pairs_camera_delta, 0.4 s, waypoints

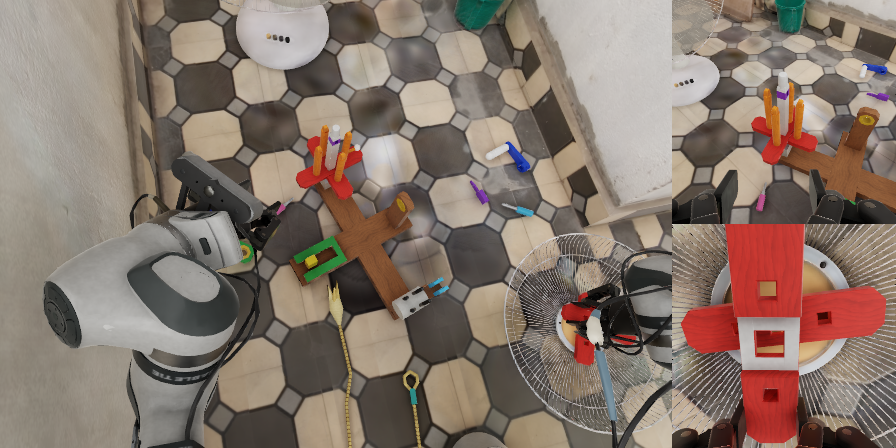R 547 206 962, -30 16 94, -37 89 -27, 41. L -124 -44 690, 39 -37 84, 81 58 -11, 60. Camera 1003, 8 -29 -95

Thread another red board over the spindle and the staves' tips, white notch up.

R: position x=-15 y=-29 z=-56 rotation rx=+4.9 ry=-1.0 rz=-17.6 grip=-40 | L: position x=+0 y=+0 z=+0 rotation rx=-0.1 ry=+0.0 rz=+0.0 grip=+1
